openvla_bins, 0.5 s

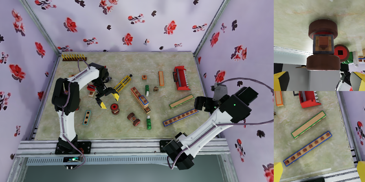R 346 65 695, 7 -4 100, 98 16 -6, 93. L -162 76 892, 43 83 36, 78 -54 32, 78. Camera 912, 2 -48 -88

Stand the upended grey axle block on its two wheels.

128 128 128 128 128 128 255 133 137 133 128 128 128 213
